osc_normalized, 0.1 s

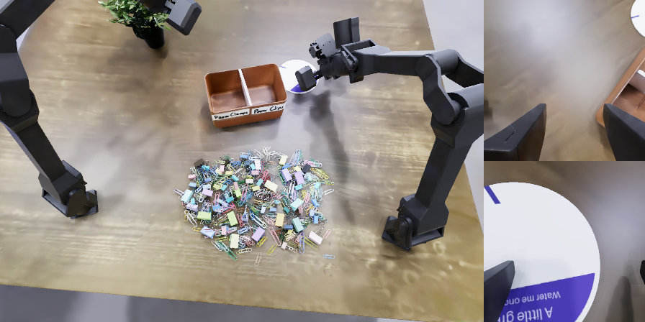R 480 -193 20, 55 32 -77, 58 -81 8, 86. L 404 167 248, 43 -31 -85, -59 -81 0, 38. Camera -108 -23 678, 37 4 -93, 9 -100 0

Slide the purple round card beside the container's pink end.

[-0.024, -0.035, -0.001, 0.004, -0.006, -0.009, -1.00, 0.000, 0.000, 0.000, 0.000, 0.000, 0.000, 0.10]
